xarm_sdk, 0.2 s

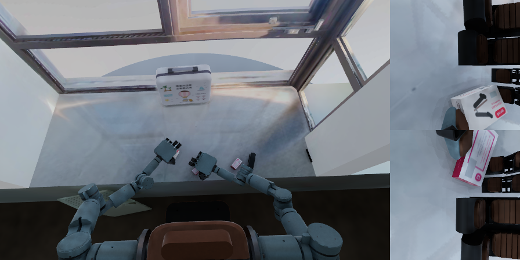R 420 -11 17, 6 -1 -100, -83 -55 -4, 30, tips -70 -76 105, -77 -118 114, -53 -125 110, -14 -82 62, 5 -92 53. L 521 145 31, 10 19 -98, 95 -31 4, 53, tips -73 74 108, -83 140 115, -57 147 113, -12 83 62, 8 92 54. Camera 77 -5 1244, 44 0 -90, -3 -100 -2
right.set_servo_cartesian([419.9, -10.7, 16.5, -177.5, -2.3, -56.4])
right.set_gripper_position(178)
right.move_thumb(-70.3, -75.5, 105.2)
right.move_index(-77.0, -117.8, 114.0)
right.move_middle(-52.6, -124.7, 110.3)
right.move_ring(-14.1, -81.8, 62.0)
right.move_little(5.4, -91.8, 52.9)
left.set_servo_cartesian([521.0, 144.7, 31.5, 177.5, -12.1, 72.7])
left.set_gripper_position(306)
left.move_thumb(-73.0, 73.8, 107.7)
left.move_index(-82.6, 140.1, 115.1)
left.move_middle(-57.2, 146.5, 112.9)
left.move_ring(-12.1, 83.0, 62.4)
left.move_little(8.2, 92.2, 53.9)

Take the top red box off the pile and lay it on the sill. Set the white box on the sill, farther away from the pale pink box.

right.set_servo_cartesian([418.8, -10.6, 17.6, -177.5, -2.4, -56.7])
right.set_gripper_position(336)
right.move_thumb(-72.0, -71.8, 108.9)
right.move_index(-80.1, -124.4, 116.1)
right.move_middle(-58.0, -137.4, 114.2)
right.move_ring(-14.1, -81.7, 61.6)
right.move_little(5.4, -91.8, 52.8)
left.set_servo_cartesian([520.3, 144.4, 33.0, 177.5, -12.1, 72.7])
left.set_gripper_position(461)
left.move_thumb(-74.4, 70.0, 110.6)
left.move_index(-85.2, 146.0, 115.5)
left.move_middle(-62.4, 159.3, 113.4)
left.move_ring(-12.1, 82.7, 61.9)
left.move_little(8.2, 92.1, 53.7)
